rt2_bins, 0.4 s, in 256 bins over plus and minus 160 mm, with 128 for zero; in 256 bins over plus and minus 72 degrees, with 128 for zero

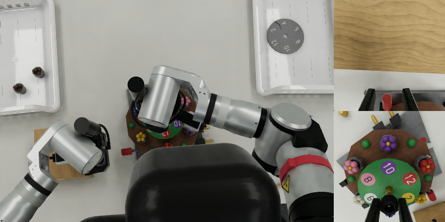R 319 12 143, 0 0 -100, -91 42 0, 25. L 234 185 88, 1 -10 -99, 100 9 0, 37. Camera 134 10 1181, 18 -1 -98, -7 -100 0

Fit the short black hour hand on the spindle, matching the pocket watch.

0 128 129 116 128 128 128 254 128 128 128 128 128 128 147
